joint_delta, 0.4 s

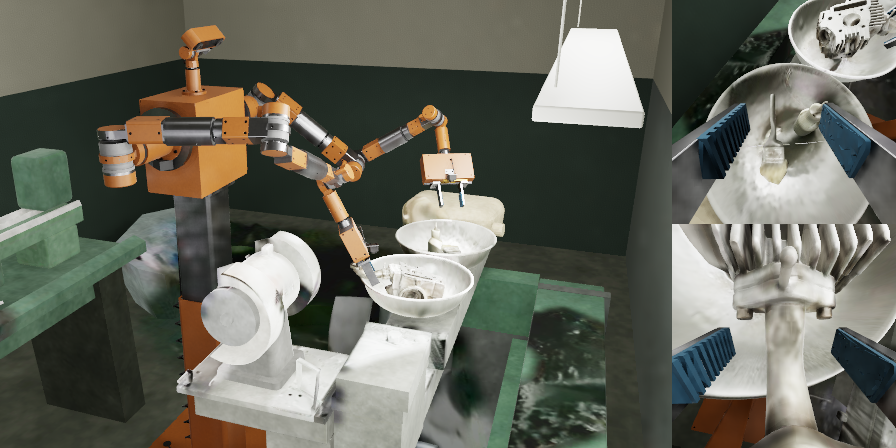R joints 2 104 -29 -70 70 61 72, 531 -13 95, 48 3 -87, 36 -92 17, 80. L joints -139 -75 94 -74 -52 99 50, 668 371 204, 29 -59 -75, -89 -45 1, 58. Camera 1031 -1678 880, -32 88 -34, 94 34 0

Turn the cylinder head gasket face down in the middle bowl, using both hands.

R499463507479502460484500 L500500500500500500500499
